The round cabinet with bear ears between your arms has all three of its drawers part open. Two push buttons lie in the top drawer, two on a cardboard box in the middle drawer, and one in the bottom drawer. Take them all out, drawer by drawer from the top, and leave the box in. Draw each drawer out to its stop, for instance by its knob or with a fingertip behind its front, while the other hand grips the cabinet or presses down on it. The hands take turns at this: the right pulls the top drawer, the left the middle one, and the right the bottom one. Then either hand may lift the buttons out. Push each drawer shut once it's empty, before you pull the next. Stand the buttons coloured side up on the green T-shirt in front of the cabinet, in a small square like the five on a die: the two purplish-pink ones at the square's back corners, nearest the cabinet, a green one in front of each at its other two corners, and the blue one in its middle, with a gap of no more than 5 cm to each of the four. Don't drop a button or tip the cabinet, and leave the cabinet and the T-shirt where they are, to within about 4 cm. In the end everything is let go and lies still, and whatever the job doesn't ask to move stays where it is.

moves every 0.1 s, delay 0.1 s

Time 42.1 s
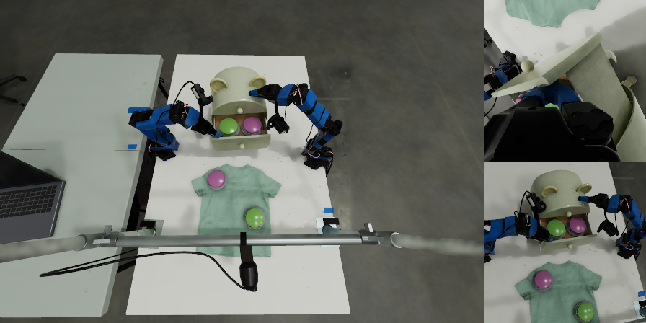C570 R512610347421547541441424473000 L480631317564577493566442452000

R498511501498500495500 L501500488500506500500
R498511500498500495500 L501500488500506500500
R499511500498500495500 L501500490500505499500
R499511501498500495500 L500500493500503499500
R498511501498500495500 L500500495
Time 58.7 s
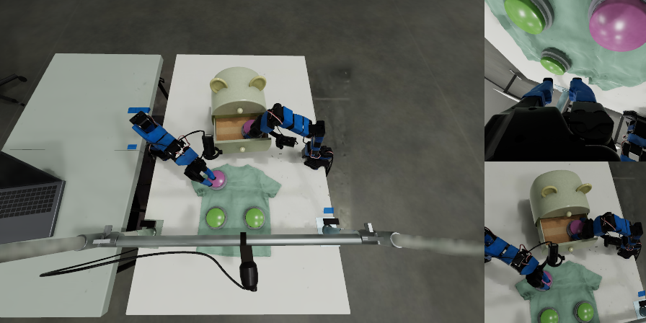C570 R507633322451587506451478416075 L476637281562564454481455413015

R500492501500501504470 L501494518496491501485
R500485501501501507470 L501494519496490501487
R500482501501500508490 L502492519496489500494
R500484501501501508490 L501495514497492500500
R499484501501501508490 L500497507498496500500
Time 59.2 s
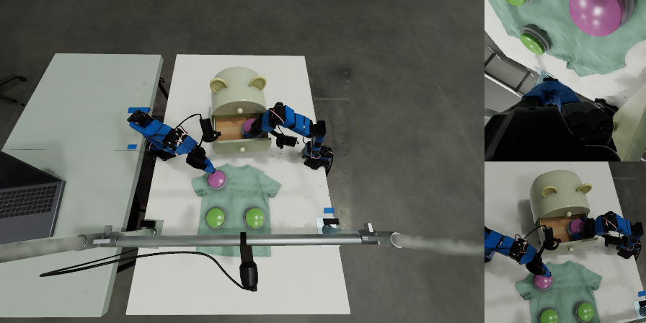C570 R507629322446584507452476416075 L478635289568562460495450413000

R500486501501501507490 L500498502
R499486501501501507490
R500487501501501506490
R500487501501501506490
R500488501501501506490
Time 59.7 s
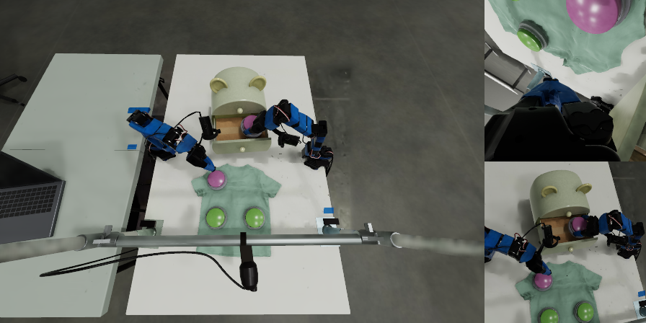C570 R506625322440580508454473416075 L477635289568562461496450414000

R500488501501501506490
R500490501500501505490
R500492501500501504490
R501495501
R501495501
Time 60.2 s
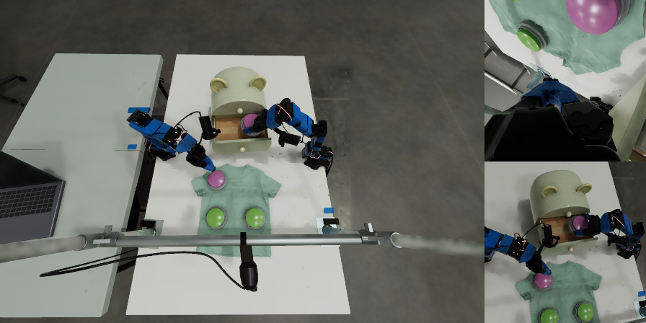C570 R506623322437578508454472415075 L477635290568562461496450414000

R501495501
R500496501
R500496501
R501497501
R501497501
R501496501
R500496501
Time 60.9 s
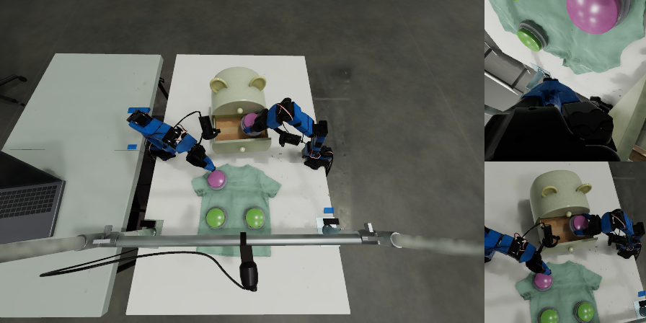C570 R506623322437577508455472415075 L477635290568562461496449414000

R500496501
R500497501
R500497501
R500497501
R505484495501498507490
R511472488501496512490
R512470487501496513490
R508483477500491508490
R505494466500486504490
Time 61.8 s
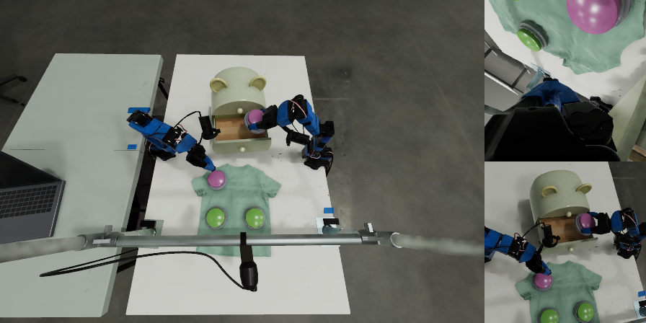C570 R510614318428570506462468413075 L477635290568562461496449414000

R504496469500487503490
R503494470500487504490
R503496466500486503490
R502495470499488504490
R502496470499488503490
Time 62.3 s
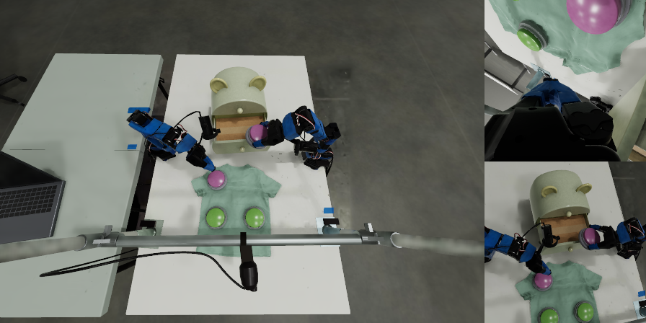C570 R512615302429570489483469407075 L477635290568562461496449414000

R502497465499486503490
R501499469500487502490
R500506472500489500490
R500513470500489499490
R500516471501489498490
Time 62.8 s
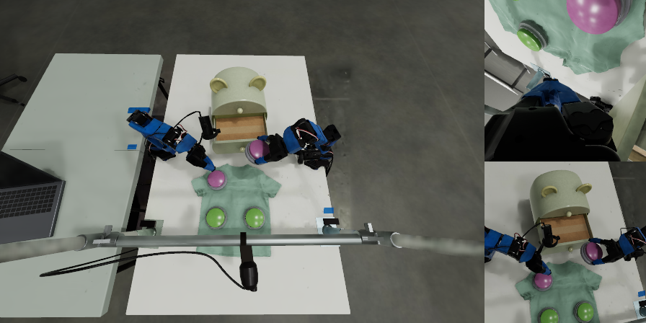C570 R512618288434571476502469405075 L477635290568562461496449414000

R501524481502493496490
R500530488502496495490
R501533492503497493490
R499530493502498495490 L502500508498495500500
R499531493502498495490 L504500516496490500500
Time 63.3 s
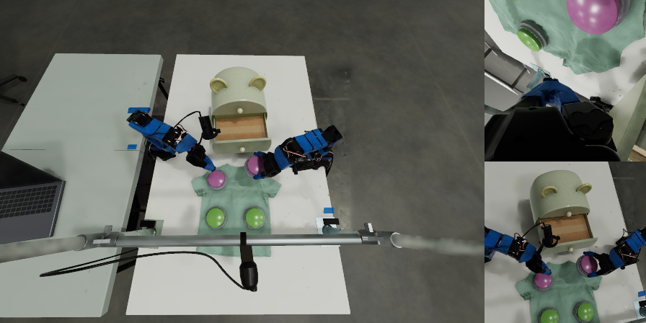C570 R512634282445580475505474404075 L478634291569562461498448414000

R498533494503498494490 L505500519495488501500
R498534494503498494490 L504500522496487501500
R498535494503498494490 L502500526496486500500
R499529495502499496490 L501500524497488500500
R499527497 L499501528499487500500
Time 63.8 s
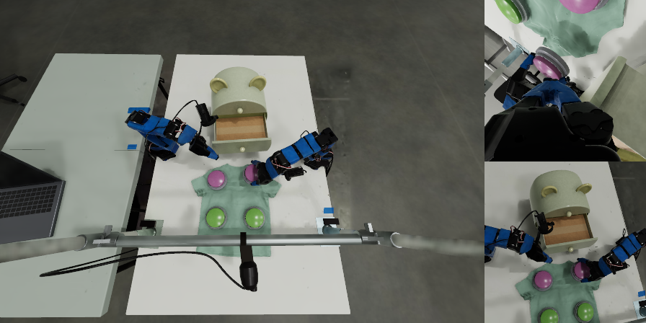C570 R511651280456587479504479402075 L480634302576559473518442421000

R500527497500499500490 L496501533500485500500
R501520498 L496502527500488500500
R500514498 L497502530500486500500
R499512497 L496502535500483501500
R500510498 L497502529500486501500
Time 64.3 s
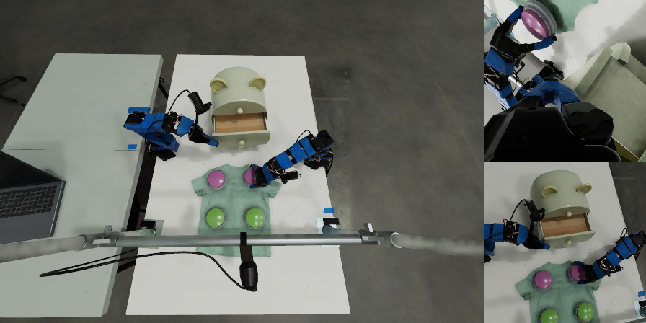C570 R511661280456587479504479402075 L478633317581558491534441427000

R501504499500499501517 L497502529500486501500
R500499498499499501517 L495502533500483501500
R499498497499500502515 L496502528500486501500
R499487494499498502500 L497502521500490501500
R500479491499497501500 L497502518500491501500
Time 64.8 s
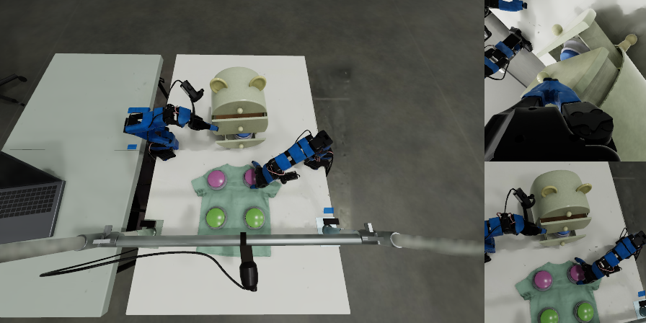C570 R511662280457588479505479402090 L477633329581558508549441436000

R500480491499498502500 L497502516500492501500
R500484493 L498502511500495501500
R501485495499499501500 L499502508500496501500
R500485495 L499502507500496501500
R500488496499499501500 L499502506500497501500
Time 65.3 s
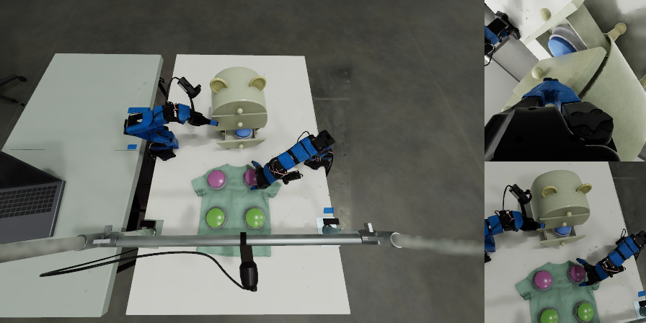C570 R511654277456587478508479403090 L476633334580558515554441441000

R500490496 L500502506
R501490496 L500502506500497501500
R501491497 L499502505500497501500
R501490497500499501500 L499502505500497501500
R500492497 L500502505
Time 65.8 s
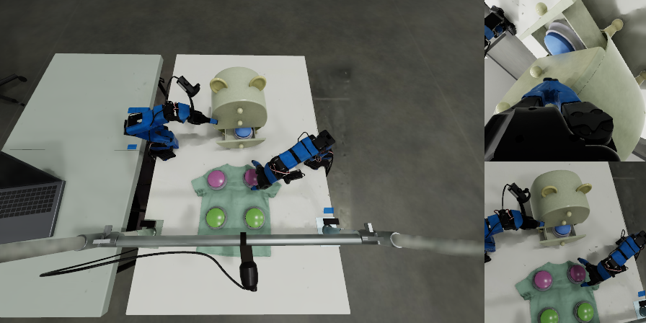C570 R511650277457587477508479403090 L476633336580558517556440442000

R500495497 L500502504
R501498498 L499502504
R501499498 L499502504
R501499498 L500502504
R501499498 L500502504
L499502504
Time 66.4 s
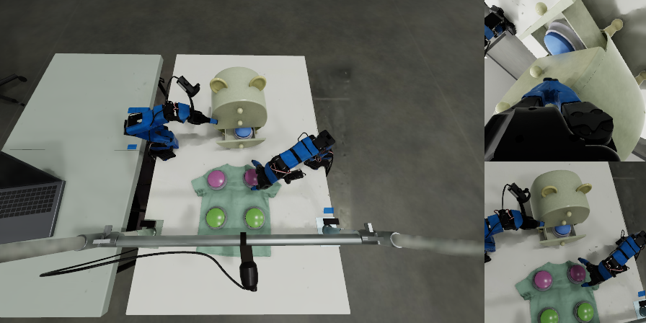C570 R511649276456587477509479403090 L476633336580558517556440442000

R501499499 L499503504
R501499499 L500502504
L500502504
R501499498 L500502504
L499502504
L499502504
L500502504
R509497511497506501485 L501498496500502501500
R516495524494512502485 L501494487500506501500
R514496523494512502489 L501495487500507501500
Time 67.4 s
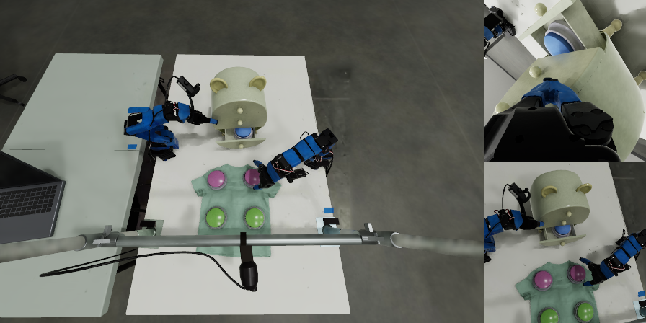C570 R515648279455586477505477403078 L475633335579559516556441442000

R513495525494513503483 L502489486501508500500
R516494529493516503485 L503484485501508500500
R511495522495513503489 L503487488501506499500
R510494522494513503485 L503483493501505499500
R513494528493517503487 L503474494502505499500
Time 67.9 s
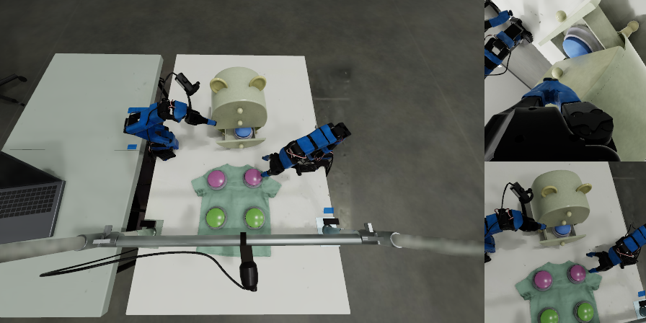C570 R522646290447583480486468406058 L476625330581558509549440437000

R514494531493520504481 L506467496503504498500
R514495529493520504487 L508467499503503498500
R513497527493520504483 L508468503503501498500
R512499527493520504489 L508470506503499497500
R511501525493520504485 L510476511503497497500
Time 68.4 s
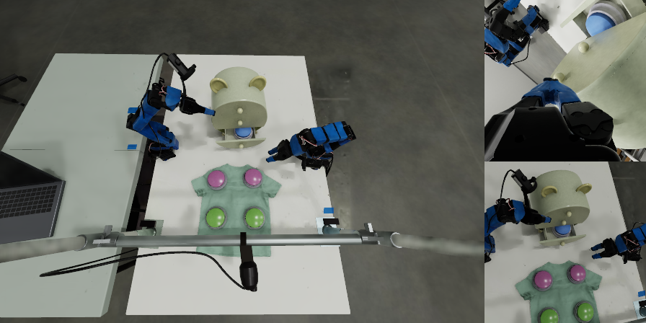C570 R528643304435575490460455420031 L478608330585552508544440433000

R511503524493520504490 L511480517503494496500
R509504522493520504487 L514489523502492497500
R508504521494520504492 L515497525501491499500
R507504521494520505489 L515505526501491501500
R506504522494520505493 L514509527501491501500
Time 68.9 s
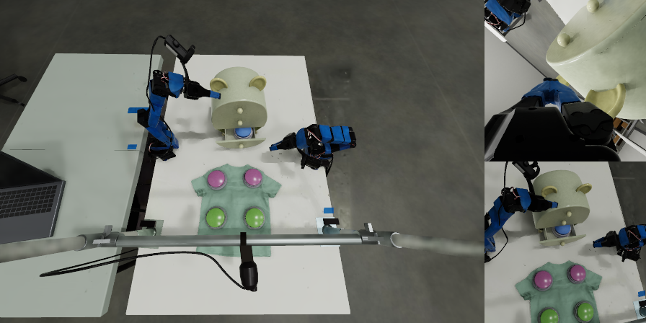C570 R532644314429570502443444440015 L483602339586547520549439438000

R505503522494520505493 L511515519500494503500
R504503522494520506500 L508519511499497505500
R501505523495520506491 L505520505499499505500
R500506522496518506494 L503515503500500503500
R500505515497512504500 L501510501
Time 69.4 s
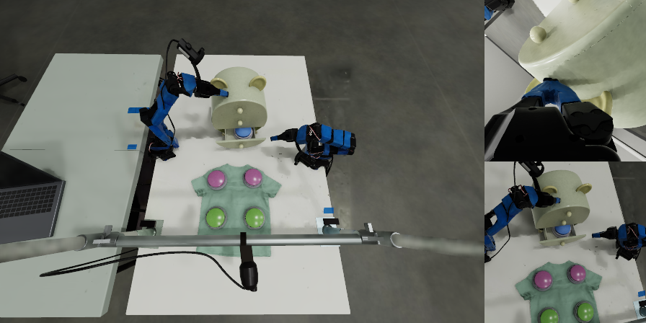C570 R534646325427565521432434468000 L487610346581552526557440443000

R499506511497509502500 L500506501
R497506511498508502500 L500507501
R498507510498507501500 L501507501
R499506509498507501500 L501508501
R499506508498506501500 L501507500
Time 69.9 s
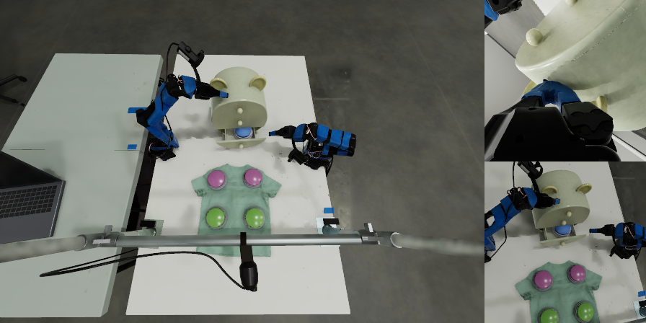C570 R533647329427562527432430476000 L487610346582550527555440443000

R499506508498506501500 L501508500
R499507507498506501500 L501509501500500503500
R499506507498505501500 L501509501500500504500
R500504504498503500500 L501508500500501504500
R501502502 L501508500500501504500
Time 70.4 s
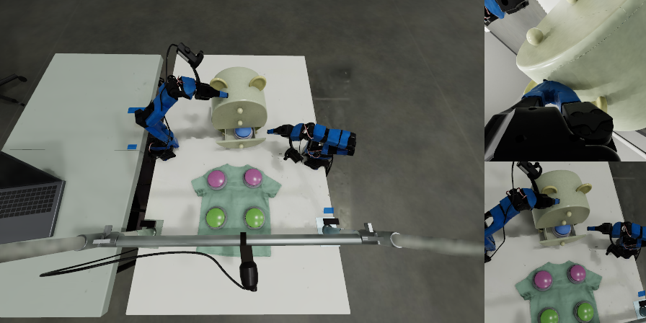C570 R532649332427561531432429482000 L487610346583548527554439442000

R501502501 L501508501500500503500
R501502501 L501508501499500504500
R501502501 L501508500499501504500
R501502501 L501508500500501504500
R501502501 L502508501500500504500
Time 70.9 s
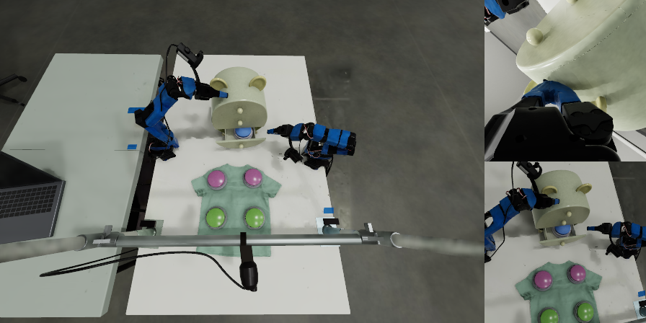C570 R532649332427561531432429482000 L487610346583548527554439442000

R501501501 L502508500499500504500
R501501501 L502508500499500504500
L501508501500500504500
R501502501 L501508501500501504500
L502508500499500503500
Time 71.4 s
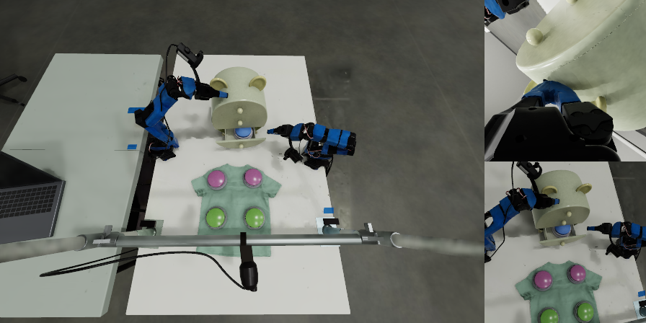C570 R532649332428562531432429483000 L487610346583548527554439442000

L502508500499500504500
L501508501500500504500
L502508501500501504500
L502508500499500503500
L502508500499500504500
R491506501500499500500 L501507501500500504500
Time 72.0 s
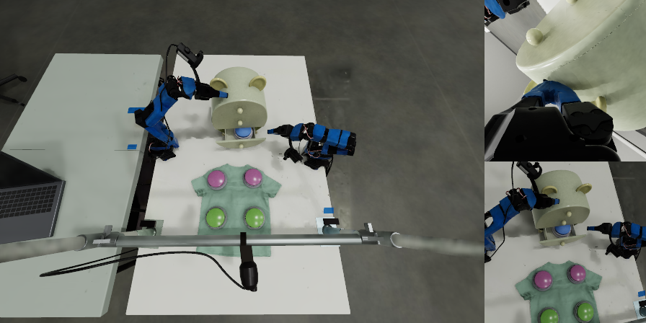C570 R532649332428562532432429484000 L487610346583548527554439442000

R482511502500497500500 L501508501500501504500
R479517499499495498500 L502508500499500503500
R479516498499495498500 L502508500499500503500
R487509484500490498500 L502508501500500504500
R495504472500486499500 L502508501500501504500
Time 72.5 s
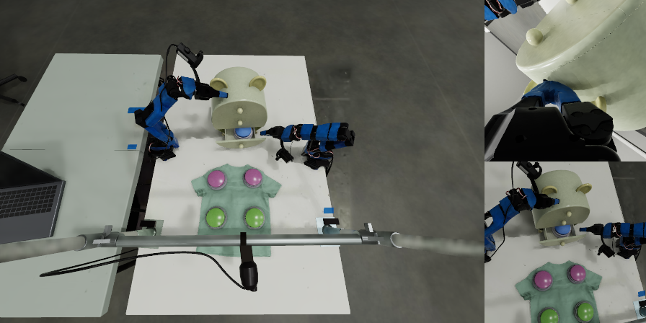C570 R525656333427562529432429481000 L487610346583548527554439442000

R499500469500485500500 L502508500499500504500
R501500474500487500500 L502508500499500503500
R500499476501488500500 L502508501500500503500
R500499484500492500500 L502508501500501504500
R500499487500493500500 L501508501499500504500
